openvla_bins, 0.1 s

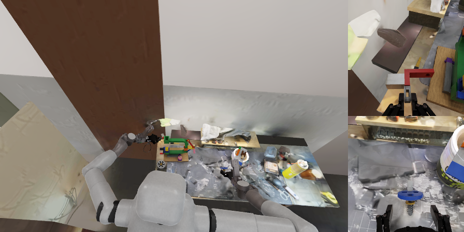R 393 410 1143, -4 -7 100, 100 -1 4, 69. L -122 193 1288, 80 10 60, 37 70 -61, 12. Camera 1193, 2 -65 -76

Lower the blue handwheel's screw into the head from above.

128 128 131 128 128 128 255 128 128 128 128 128 128 0
